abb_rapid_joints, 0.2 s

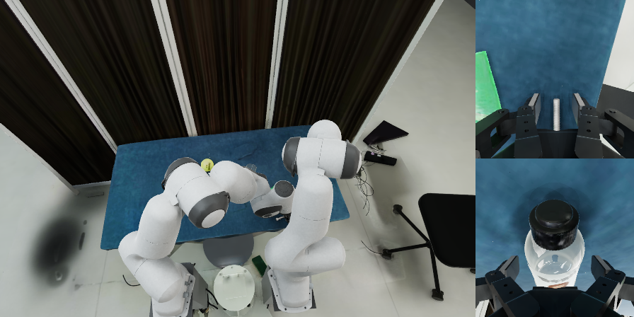R joints -3 27 -20 -128 84 137 -3, 532 -396 32, 44 43 -79, -70 72 0, 85. L joints -48 29 -14 -128 18 165 -51, 250 -271 25, 6 -16 -99, -95 -32 0, 38. Camera -192 -34 1235, 54 -2 -84, -7 -100 -2
T_ROB_R: MoveAbsJ [-3.4,27.4,-19.9,-128.5,84.1,137.2,-3.3], vmax, fine, tool0;
T_ROB_R: g_MoveTo 85.0;
T_ROB_L: MoveAbsJ [-47.6,28.6,-14.2,-128.3,18.5,165.1,-50.6], vmax, fine, tool0;
T_ROB_L: g_MoveTo 38.1;

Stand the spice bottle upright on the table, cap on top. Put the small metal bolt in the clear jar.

T_ROB_R: g_MoveTo 45.0;
T_ROB_L: g_MoveTo 0.2;
